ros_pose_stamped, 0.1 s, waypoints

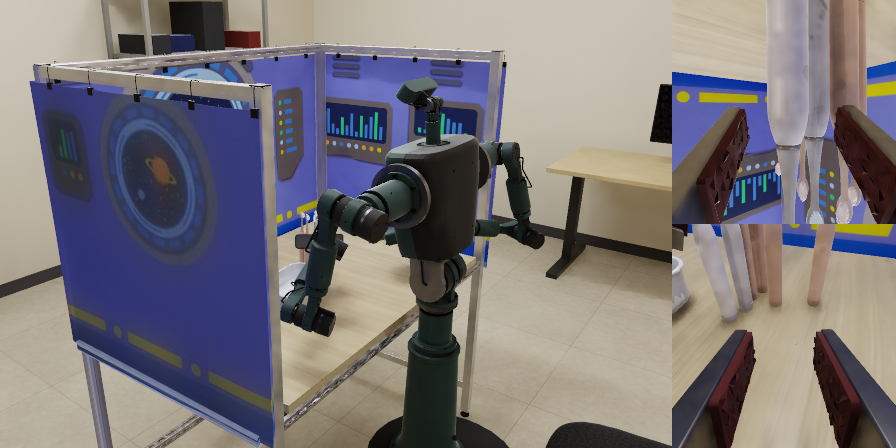R 329 -205 122, 87 30 -39, 33 -95 1, 26. L 441 -45 127, 54 -73 -42, 80 60 -1, 39. Camera -716 1440 885, 56 -76 -34, -81 -59 0
right_pose: {position: {x: 0.3295, y: -0.2051, z: 0.1215}, orientation: {x: -0.822, y: -0.141, z: -0.545, w: 0.087}}
right_gripper: {position: 0.0258}
left_pose: {position: {x: 0.4409, y: -0.0446, z: 0.1273}, orientation: {x: 0.375, y: 0.756, z: -0.244, w: 0.478}}
left_gripper: {position: 0.0386}

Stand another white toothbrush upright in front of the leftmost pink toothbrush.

right_pose: {position: {x: 0.3292, y: -0.2043, z: 0.1213}, orientation: {x: -0.825, y: -0.135, z: -0.541, w: 0.089}}
right_gripper: {position: 0.0255}
left_pose: {position: {x: 0.4407, y: -0.0438, z: 0.1278}, orientation: {x: 0.375, y: 0.757, z: -0.242, w: 0.477}}
left_gripper: {position: 0.0378}
